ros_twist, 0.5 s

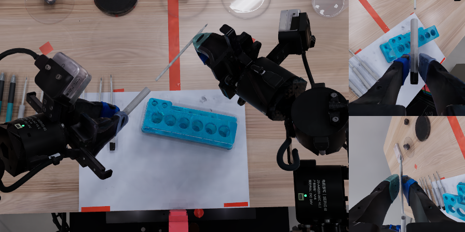R 325 -33 184, 63 61 -48, -33 -35 -88, 2. L 228 75 184, 30 -70 -65, -62 -66 42, 9. Camera 157 8 698, 13 -1 -99, -3 -100 0

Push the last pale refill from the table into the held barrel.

right_twist: {linear: {x: -0.002, y: 0.005, z: 0.000}, angular: {x: 0.00, y: 0.00, z: 0.00}}
right_gripper: {position: 0.000}
left_twist: {linear: {x: 0.000, y: 0.000, z: 0.000}, angular: {x: 0.00, y: 0.00, z: 0.00}}
left_gripper: {position: 0.000}
